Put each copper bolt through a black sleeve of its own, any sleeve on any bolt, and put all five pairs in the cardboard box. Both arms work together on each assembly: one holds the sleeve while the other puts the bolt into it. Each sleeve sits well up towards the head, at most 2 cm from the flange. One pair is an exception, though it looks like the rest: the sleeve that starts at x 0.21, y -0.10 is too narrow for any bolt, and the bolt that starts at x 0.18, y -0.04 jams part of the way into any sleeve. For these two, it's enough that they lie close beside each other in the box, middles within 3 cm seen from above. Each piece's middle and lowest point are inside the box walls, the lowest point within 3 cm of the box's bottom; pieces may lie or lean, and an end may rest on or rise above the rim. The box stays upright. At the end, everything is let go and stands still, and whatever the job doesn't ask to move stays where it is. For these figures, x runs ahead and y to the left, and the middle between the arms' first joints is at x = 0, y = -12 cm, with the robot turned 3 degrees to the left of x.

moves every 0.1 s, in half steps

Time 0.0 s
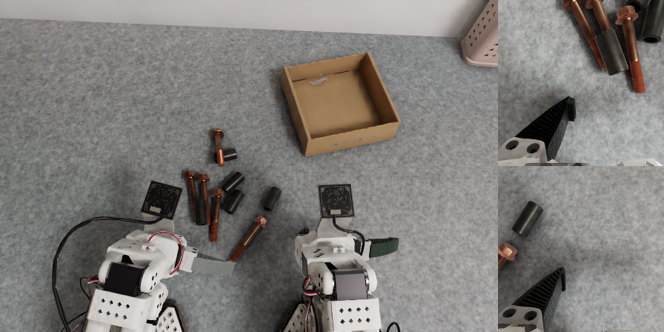C565 R529633285497586551600502501111 L480633286510589545597502474111

R511478516496508499460 L513494503494508500460
R520452536491514498460 L530490502487520499460
R521450538494514500460 L530486504492518500460
R521448538492512500460 L533484505490518501460
R525444539487512499461 L537482504486520502460
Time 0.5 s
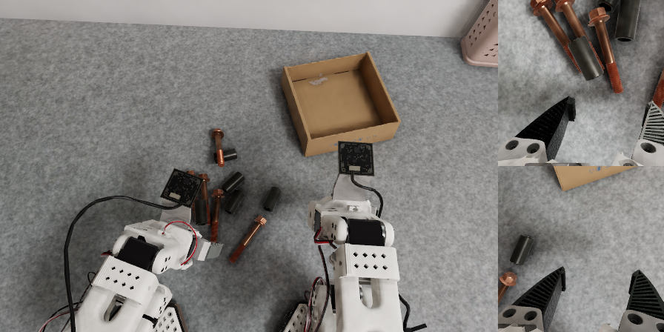C565 R533624291502590543599502490055 L485632285513593534593500464056

R519456530492508500475 L531484506490516503472
R517456531492506500490 L532486503488516503487
R522448535488506501500 L538484502485518504500
R519452536494504500500 L532486503489514505500
R507476519 L538484504486514508500
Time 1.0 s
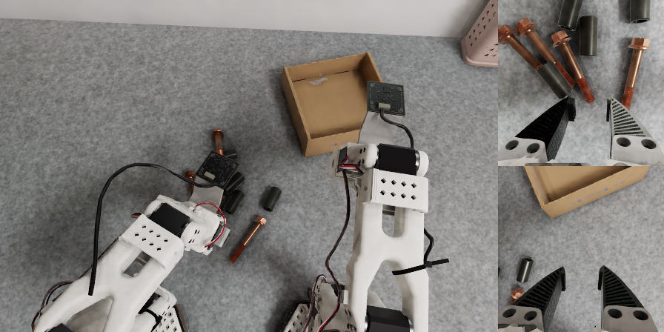C565 R538612300505595532598501481030 L494629287512597519587498451028

R502492506 L551480502479516512500
L553476504480516512500
L545480504486512510500
L538484502490508509500
L525488499491506507500
